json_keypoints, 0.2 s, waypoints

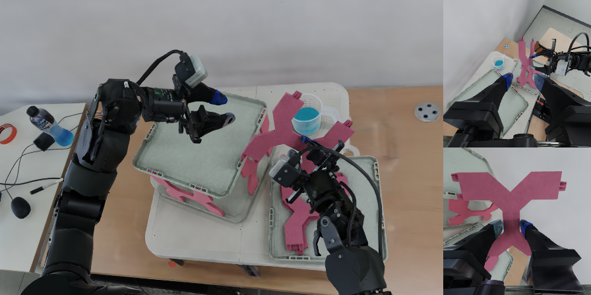R 379 -136 272, 88 42 -23, 46 -60 66, 32. L 382 -18 403, 31 -75 -58, -89 -45 10, 42. Camera -3 -203 993, 44 27 -86, 14 -96 -23
{"right": {"points": [273.7, -186.4, 299.4, 367.0, -120.5, 254.5, 390.8, -151.3, 288.6]}, "left": {"points": [345.1, 72.4, 473.4, 354.8, -31.5, 406.6, 409.5, -4.0, 400.3]}}

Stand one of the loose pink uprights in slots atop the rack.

{"right": {"points": [285.1, -189.1, 308.3, 383.7, -124.3, 284.3, 392.1, -134.7, 299.1]}, "left": {"points": [345.4, 72.5, 473.5, 354.8, -31.4, 406.7, 409.6, -4.1, 400.3]}}
